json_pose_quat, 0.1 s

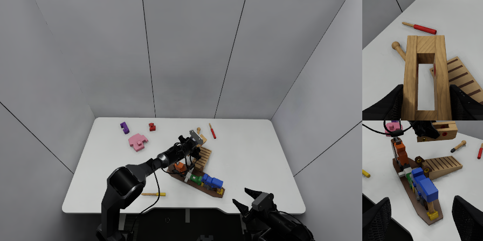R 135 -198 217, 70 55 -45, 61 -79 0, 62. L 415 -31 144, 61 -43 -67, -72 -66 -23, 44. Camera -101 59 970, 63 -2 -77, 0 -100 2
{"right": {"position": [0.135, -0.198, 0.217], "rotation": [0.173, -0.804, -0.275, -0.497], "gripper": 0.062}, "left": {"position": [0.415, -0.031, 0.144], "rotation": [0.060, 0.818, -0.408, 0.401], "gripper": 0.044}}

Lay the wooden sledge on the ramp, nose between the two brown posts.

{"right": {"position": [0.135, -0.198, 0.218], "rotation": [0.173, -0.805, -0.275, -0.497]}, "left": {"position": [0.405, -0.042, 0.137], "rotation": [0.086, 0.871, -0.328, 0.354], "gripper": 0.000}}
